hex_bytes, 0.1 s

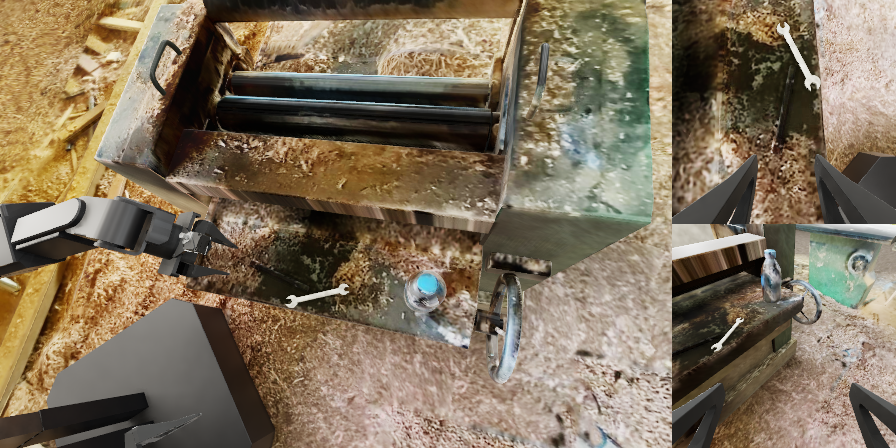R -286 504 -141, 80 37 47, 50 0 -87, 99. L -312 553 141, 54 83 -13, -24 1 -97, 44. Camera 651, -20 93 32, 98 21 0

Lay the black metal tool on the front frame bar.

8008008008008008000308257EA8AD7BA7A48A08ED
